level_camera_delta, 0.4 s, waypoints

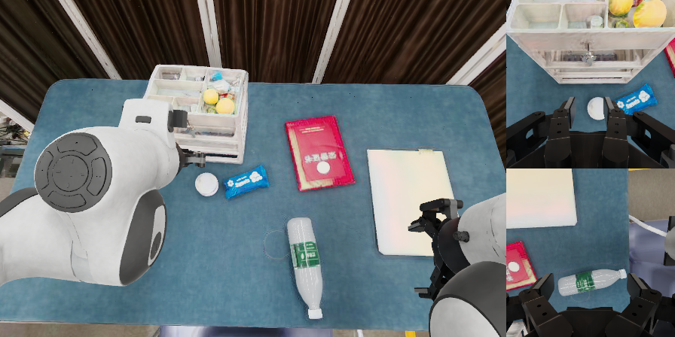R 258 454 31, 0 100 -3, -11 -3 -99, 85. L -147 522 237, 3 89 45, 100 0 -8, 34. Camera 750, 0 93 37, 100 0 0

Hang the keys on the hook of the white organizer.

L499501501500500500499
